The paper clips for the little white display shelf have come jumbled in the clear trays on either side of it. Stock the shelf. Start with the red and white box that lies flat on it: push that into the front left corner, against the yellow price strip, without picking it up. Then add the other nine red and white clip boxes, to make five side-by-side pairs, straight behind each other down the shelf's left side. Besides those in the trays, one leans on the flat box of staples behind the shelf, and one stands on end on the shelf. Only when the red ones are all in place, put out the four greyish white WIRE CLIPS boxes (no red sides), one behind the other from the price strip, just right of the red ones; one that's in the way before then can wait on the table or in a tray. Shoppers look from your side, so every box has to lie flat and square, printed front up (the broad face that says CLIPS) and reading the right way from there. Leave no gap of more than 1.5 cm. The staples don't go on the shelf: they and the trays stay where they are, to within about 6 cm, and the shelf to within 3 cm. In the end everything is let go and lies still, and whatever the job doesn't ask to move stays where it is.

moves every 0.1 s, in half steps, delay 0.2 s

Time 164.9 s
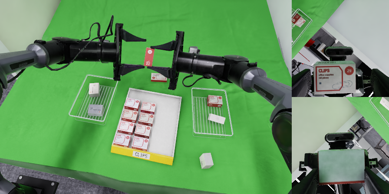C559 R503612348409520537490575435052 L501613353595527518509424564071

L505510503
L505510503
L505510503
L505510503
L504510501
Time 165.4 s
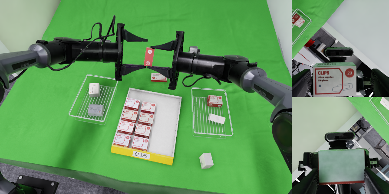C559 R503612348409520537490575435052 L502614353595527518509424564071

L502506500
hold
hold
hold
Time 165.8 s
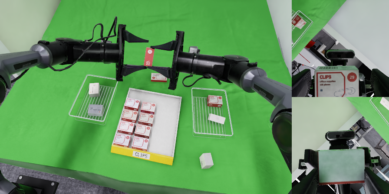C559 R503612348409520537490575435052 L502615353594528518510424565071

L500500500498500500472
L500500500498500500472
L500500500498500500484
L498500500500498500492
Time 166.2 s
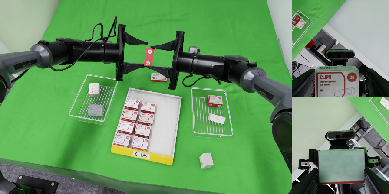C559 R503612348410520538490575435052 L503615353594528518510424565051

L500500500500500500492
L500500500500500500492
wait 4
R500502498500500500514
R500502498500500500513
R500502498500500500509
